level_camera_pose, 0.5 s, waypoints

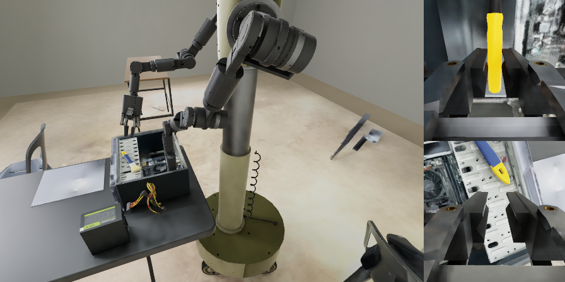R -433 621 974, -18 91 -37, -98 -20 -3, 19. L -199 833 826, 0 100 -1, -34 1 94, 15. Base. Camera 876, 0 56 83, 100 0 0
R392655494482591463402480497019 L450708456500600499466501594015 B500500500

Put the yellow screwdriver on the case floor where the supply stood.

R392655494482591464402480497020 L450710457501600500466500594000
